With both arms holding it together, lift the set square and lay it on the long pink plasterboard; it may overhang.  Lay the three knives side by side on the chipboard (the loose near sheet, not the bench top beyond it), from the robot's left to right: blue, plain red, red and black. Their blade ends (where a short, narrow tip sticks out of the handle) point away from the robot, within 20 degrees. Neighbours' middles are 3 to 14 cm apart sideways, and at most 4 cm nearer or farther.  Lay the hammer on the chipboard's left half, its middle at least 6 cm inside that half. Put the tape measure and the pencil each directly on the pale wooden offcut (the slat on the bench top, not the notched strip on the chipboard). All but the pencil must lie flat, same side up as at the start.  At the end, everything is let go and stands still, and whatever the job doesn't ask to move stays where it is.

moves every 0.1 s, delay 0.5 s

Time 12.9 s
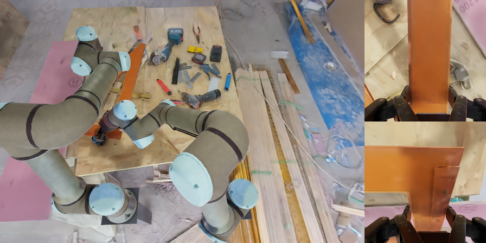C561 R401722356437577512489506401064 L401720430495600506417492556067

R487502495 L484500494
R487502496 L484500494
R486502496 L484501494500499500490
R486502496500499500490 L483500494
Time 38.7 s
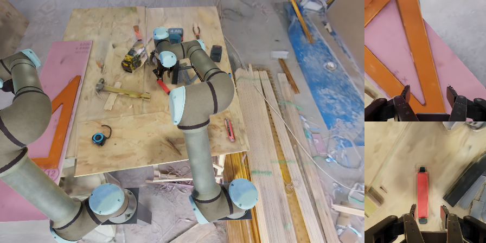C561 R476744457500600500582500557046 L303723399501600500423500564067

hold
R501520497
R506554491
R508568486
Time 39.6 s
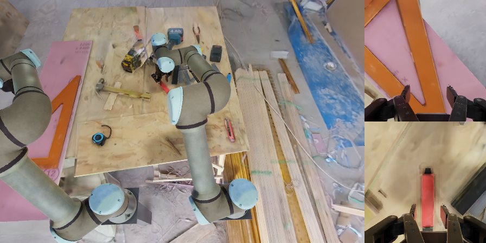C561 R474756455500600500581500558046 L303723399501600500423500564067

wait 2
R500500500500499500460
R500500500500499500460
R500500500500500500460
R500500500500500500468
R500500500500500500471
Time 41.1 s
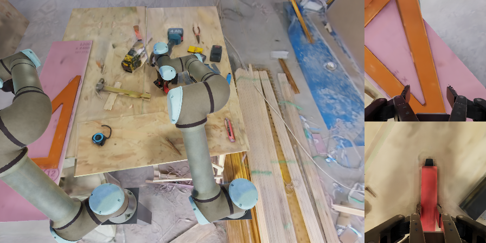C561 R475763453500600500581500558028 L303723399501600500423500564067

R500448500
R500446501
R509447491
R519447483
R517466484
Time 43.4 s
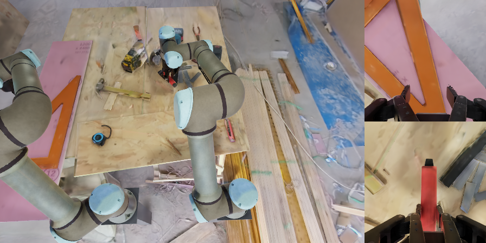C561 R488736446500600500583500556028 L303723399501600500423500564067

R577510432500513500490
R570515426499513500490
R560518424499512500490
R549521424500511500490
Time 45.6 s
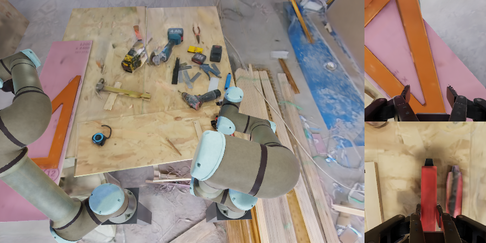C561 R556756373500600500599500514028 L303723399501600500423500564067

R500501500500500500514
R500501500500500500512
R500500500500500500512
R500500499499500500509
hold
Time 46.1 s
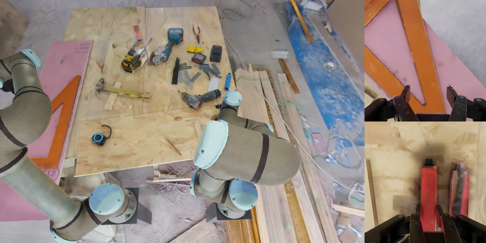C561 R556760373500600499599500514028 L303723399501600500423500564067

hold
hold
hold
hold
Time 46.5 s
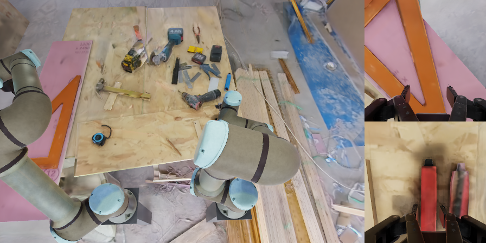C561 R556760373500600499599500514041 L303723399501600500423500564067

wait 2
R500485500
R500469500
R501457506501508500507
R502457511502516500507
R504458523502522500507
R506457531501522500500
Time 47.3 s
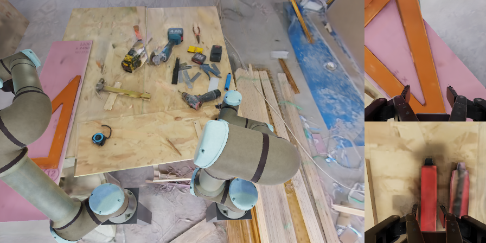C561 R556760372500600499599500514040 L303723399501600500423500564067

R505473523500514500500
R502489509500506500500
hold
hold
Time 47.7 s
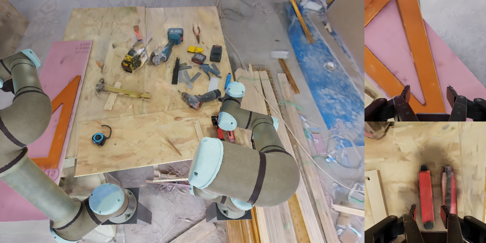C561 R557746375500600500600500502047 L303723399501600500423500564067

hold
hold
R501498504
R504495518500501500500
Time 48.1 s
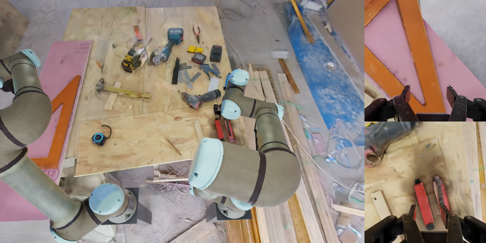C561 R558737382500600500599500486047 L303723399501600500423500564067

R509491537
R513489556499503500500
R516490571
R518493583500504500500
R519498590500503500500
R519504594500504500500
R518512594499504500500
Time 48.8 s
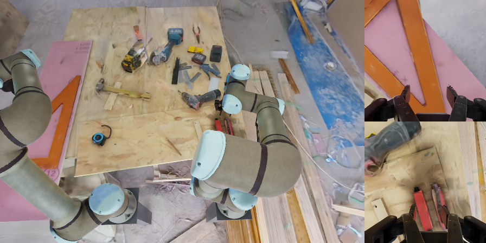C561 R561735390500600500599500485047 L303722399501600500423500564067

R517519589500504500500
R515523581500504500500
R512525570
R509525558499503500500
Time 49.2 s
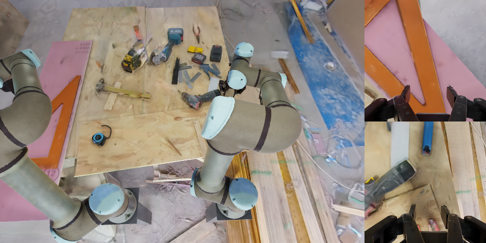C561 R568733420500600500598500481047 L303722399501600500423500564067

R506522543
R504515526
R502507511
R500502502
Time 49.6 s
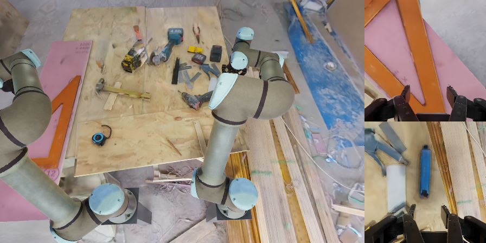C561 R576739451500600501597500476047 L303722399501600500423500564067

hold
hold
hold
R499520500
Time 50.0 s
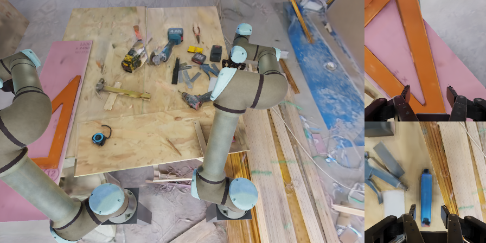C561 R578745466500600500597500474047 L303722399501600500423500564067

R497554497500499500500
R496569495
R497546495
R499515498
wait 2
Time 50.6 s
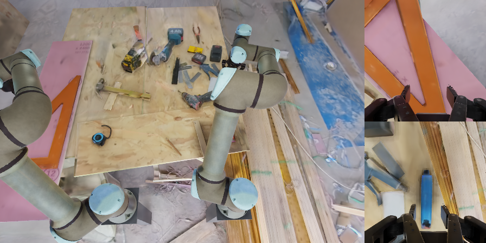C561 R578749466500600500597500474047 L303722399501600500423500564067

hold
hold
R500500500500499500460
R500500500500499500460
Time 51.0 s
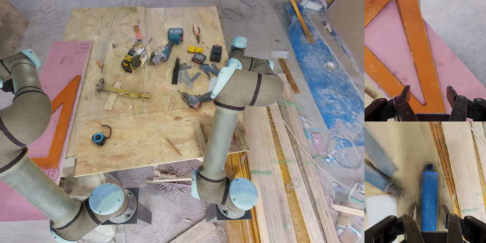C561 R577764465500600500597500475047 L303722399501600500423500564067

R500500500500499500460
R500500500500500500467
R500500500500500500471
R500500500500500500471
R500500500500500500471
hold
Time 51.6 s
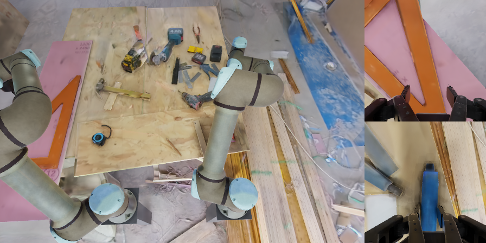C561 R577764465500600500597500476031 L303722399501600500423500564067

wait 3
R500481500
R500463500
R500447501
R500447501
R496447488501492500490
R491447475501484500490
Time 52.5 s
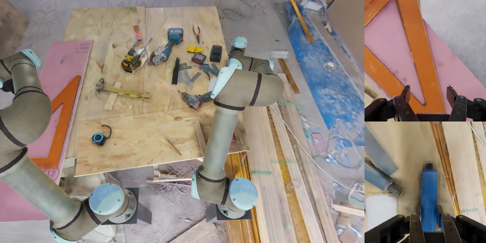C561 R577764465500600500597500476029 L303722399501600500423500564067

R492466478500486500490
R496485491500494500490
hold
hold
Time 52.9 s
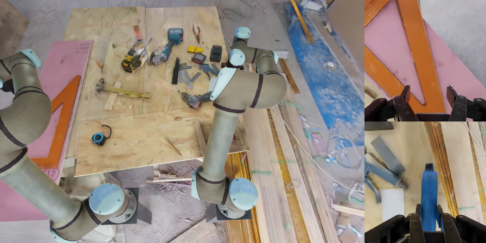C561 R577747464500600499597500477029 L303722399501600500423500564067

hold
hold
R498499497
R494499488500499500490
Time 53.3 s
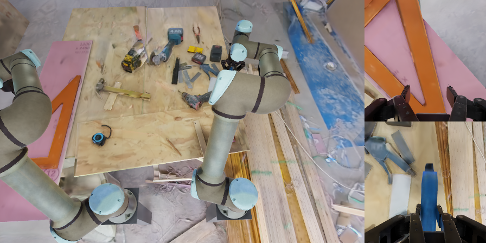C561 R575736459500600500599500490029 L303722399501600500423500564067

R487498474500498500490
R480498459500496500490
R474499446500495500490
R471501434500494500490
R469504424500493500490
R468508416500493500490
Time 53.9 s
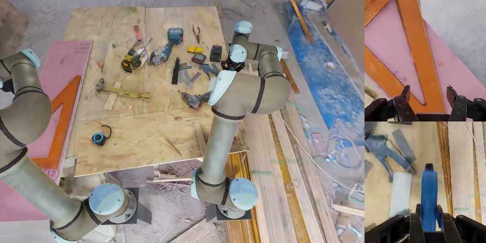C561 R573736456500600500600500490029 L303722399501600500423500564067

R468512411500493500490
R470515410500493500490
R473518411500493500490
R477521415500494500490
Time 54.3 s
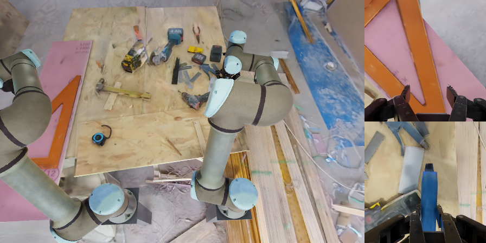C561 R563736436500600500600500496029 L303722399501600500423500564067

R480521423500495500490
R484519436500495500490
R488515451500496500490
R494510470
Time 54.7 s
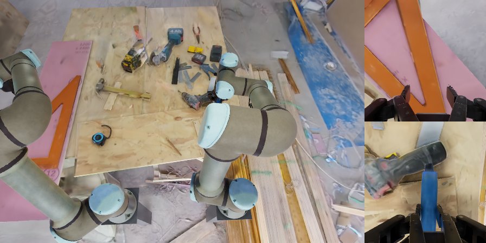C561 R551741404500600499600500506029 L303722399501600500423500564067

R498504487
R500501497
hold
hold
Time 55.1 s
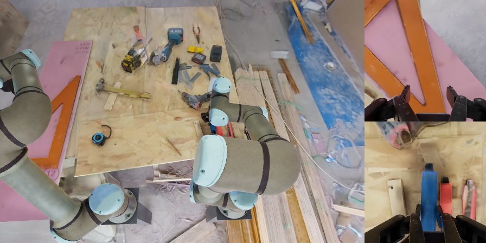C561 R543748378500600499599500512029 L303722399501600500423500564067

hold
hold
R500511501
R500530501
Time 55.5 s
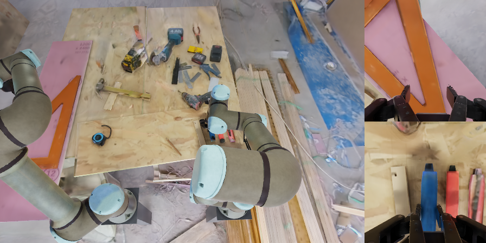C561 R542750372500600499599500513029 L303722399501600500423500564067

R500538499
R500525498
R500508499
hold
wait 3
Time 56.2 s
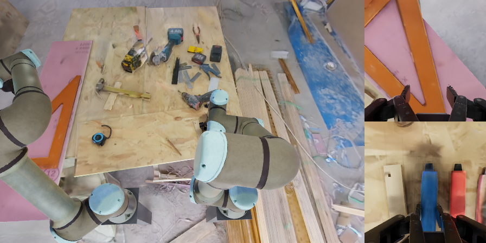C561 R542759372500600500599500513029 L303722399501600500423500564067

R500500500500500500514
R500500500500500500512
R500500500500500500512
R500500500500500500508
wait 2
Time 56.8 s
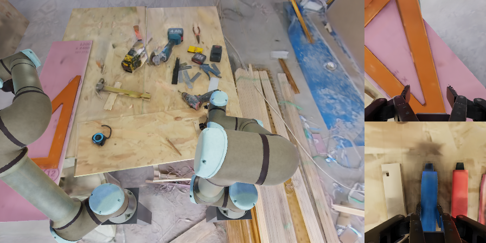C561 R542760372500600499599500513029 L303722399501600500423500564067

hold
hold
hold
hold
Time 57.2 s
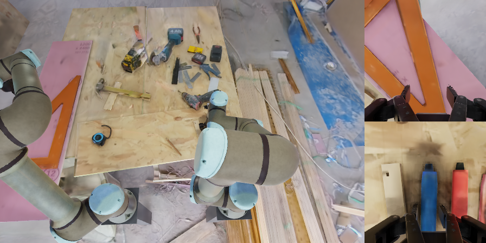C561 R542760372500600499599500513041 L303722399501600500423500564067

hold
R500479500
R500459500
R500442501
R500443501
R500463501
R500484500
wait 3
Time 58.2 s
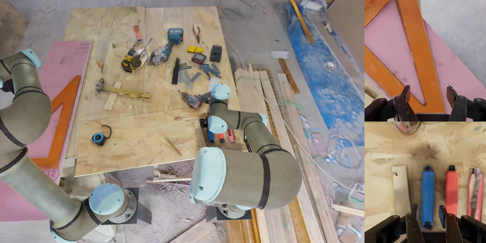C561 R542746372500600499599500513040 L303722399501600500423500564067

hold
L509502508500504500500
L532508531500514500500
L568516561500527500500
L603523583500539501500
L631529589500546501500
L590519557500531500500
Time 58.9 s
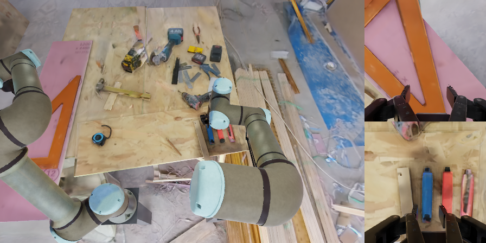C561 R542740372500600499599500513040 L303723399501600500424500565067

L598518550500532500500
L610520546500536500500
L599520539500532500500
L585517526500527500500
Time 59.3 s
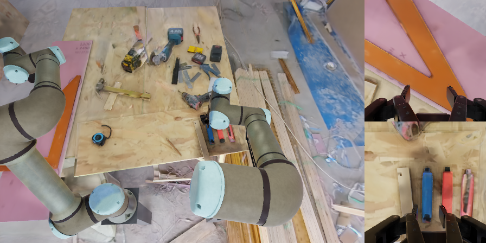C561 R542740372500600499599500513040 L330729420500600500451500587067

L576516518500523500500
L579515518499524500500
L535507506499511500500
L509503501
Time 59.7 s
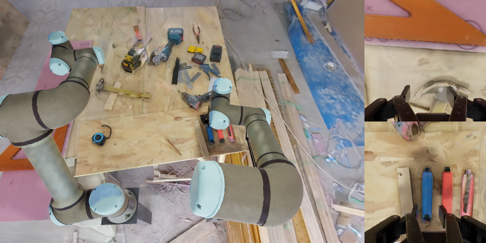C561 R542740372500600499599500513040 L370736439500600500494500600067

hold
hold
hold
L501517503
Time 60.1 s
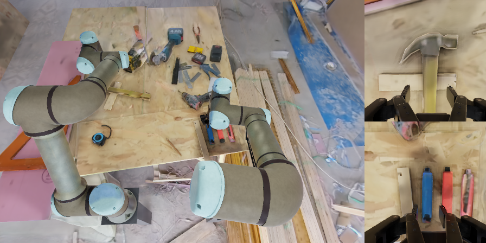C561 R542740372500600499599500513040 L396741444500600500522500598067

L501548505
L501560505
L501540502
L500512501
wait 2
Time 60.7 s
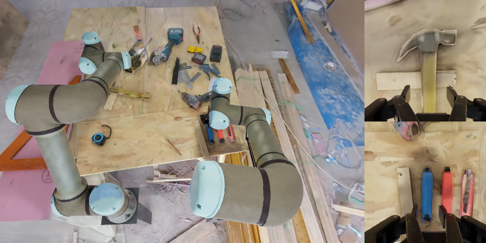C561 R542740372500600499599500513040 L397745445500600500523500597067

hold
hold
L500502500
L500503500
